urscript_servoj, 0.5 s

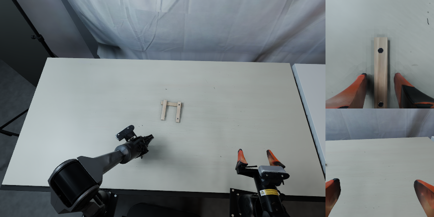R joints -1 2 -2 1 24 3, 174 -301 176, 95 -2 -30, -4 -100 -6, 99. L joints -35 99 -39 24 35 -99, 228 168 18, 21 17 -96, 60 -80 -1, 34. Camera 41 36 872, 41 1 -91, 2 -100 -1
servoj([-0.0161, 0.0262, -0.0282, 0.0259, 0.4124, 0.0570]) # right
rq_move(1) # right
servoj([-0.6076, 1.7332, -0.6882, 0.4162, 0.6191, -1.7291]) # left
rq_move(169) # left

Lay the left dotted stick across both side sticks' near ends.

servoj([-0.5979, 1.7531, -0.6898, 0.4149, 0.6069, -1.7265]) # left
rq_move(165) # left
